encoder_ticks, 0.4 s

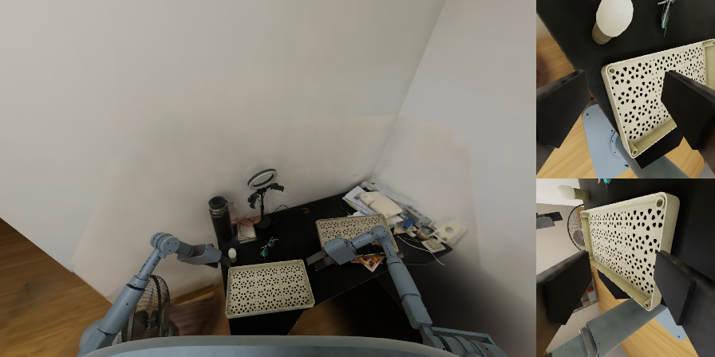R joints 122 -78 -87 -55 59 102 -12, 441 -195 113, -10 79 -60, 7 -60 -80, 60. L joints -93 -87 110 -111 -26 89 -21, 439 214 121, 21 -49 -84, -15 -87 47, 67. Base. Camera 22 0 875, 82 1 -57, 1 -100 -1
3439,1156,1063,1423,2722,3208,1917,60,995,1057,3305,782,1752,3055,1813,67,0,0,2048

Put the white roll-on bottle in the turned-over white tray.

3439,1157,1063,1422,2722,3208,1917,60,889,1033,3517,871,2015,3099,1791,66,0,0,2048
